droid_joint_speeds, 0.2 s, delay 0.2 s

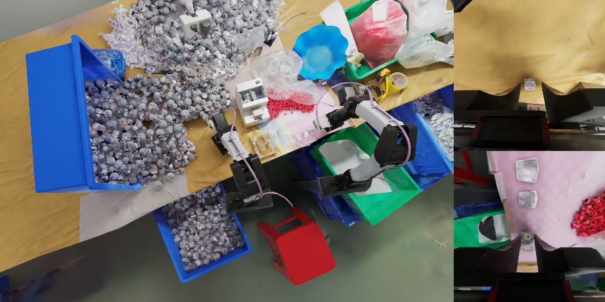R joints -3 105 62 -54 -19 -108, 293 -222 21, -9 33 -94, 97 23 -1, 31. L joints 13 100 54 -41 0 -11, 255 281 16, 6 2 -100, 41 -91 0, 50. Camera 67 323 1117, 16 -2 -99, -16 -99 0

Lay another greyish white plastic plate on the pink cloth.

[0.00, 0.00, -0.02, 0.01, 0.00, -0.02, 0.73, 0.00, 0.00, 0.00, 0.00, 0.00, 0.00, 0.42]
